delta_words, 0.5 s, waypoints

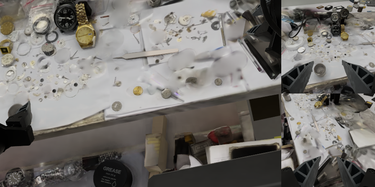R -17 767 448, -60 74 29, 38 -5 92, 30. L -408 766 344, 5 63 77, 100 1 -8, 56. Camera 854, -23 89 40, 97 25 0

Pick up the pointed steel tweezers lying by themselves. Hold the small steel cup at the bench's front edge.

R left 157 down 51 away 14 tipnear 4 ccw 21 tipright 5 open 1 L left 21 down 39 near 13 tipaway 4 ccw 2 close 1
